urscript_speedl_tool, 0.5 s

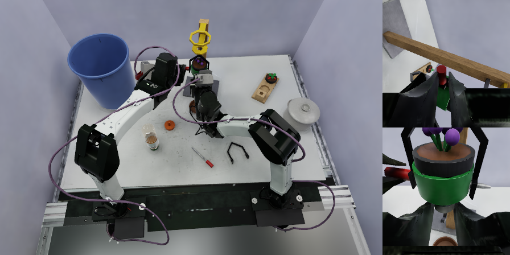R 29 732 618, -8 -14 99, 100 0 8, 31. L -36 687 626, 13 46 88, 8 -89 45, 13. Camera 957, 0 88 47, 100 0 0

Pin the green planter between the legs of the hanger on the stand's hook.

speedl(in_tool([-0.001, 0.001, 0.001, 0.00, 0.00, 0.00]), a=5) # right
rq_move(120) # right
speedl(in_tool([0.000, -0.001, -0.001, 0.00, 0.00, 0.00]), a=5) # left
rq_move(255) # left
